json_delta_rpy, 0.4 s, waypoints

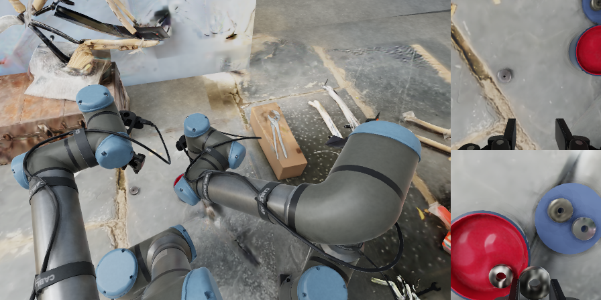R 369 96 96, 1 0 -100, 68 -73 0, 32. L 302 312 247, 0 0 -100, -21 -98 0, 42. Camera -101 -17 987, 56 3 -83, 8 -100 1

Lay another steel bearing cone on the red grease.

{"right": {"position": {"x": -2.8, "y": 74.9, "z": -1.1}, "rotation": {"roll": 0.0, "pitch": 0.0, "yaw": -2.6}, "grip": 0.19}, "left": {"position": {"x": 0.1, "y": 0.1, "z": 0.1}, "rotation": {"roll": 0.0, "pitch": -0.1, "yaw": 0.0}, "grip": 0.47}}
